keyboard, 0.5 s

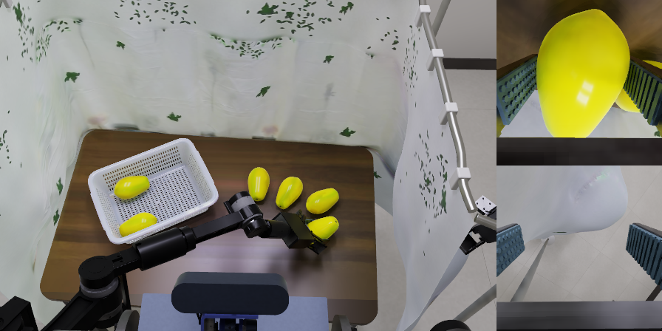R 485 1000 471, 3 95 30, 79 -20 58, 84. L 208 1390 645, 55 77 33, -51 -1 86, 67. Camera 1434, 0 85 53, 100 0 0

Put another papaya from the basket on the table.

L> d2 s1 e1 z17
